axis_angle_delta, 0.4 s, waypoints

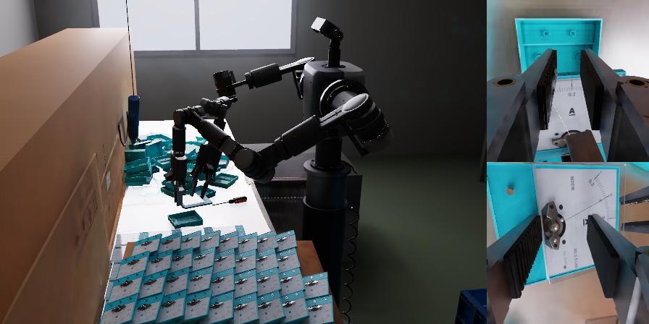R 516 28 109, 33 29 -90, 88 25 41, 35. L 588 63 103, 6 -11 -99, 33 -93 12, 18. Camera 522 1774 875, -10 -93 -34, -99 11 0

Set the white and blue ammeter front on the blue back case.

right position: 1.6 0.9 -1.7; rotation: 0.65 -0.30 -0.70 0.1; gripper: 3.4
left position: 1.5 0.8 -1.9; rotation: 0.71 0.69 0.13 0.3; gripper: 1.7
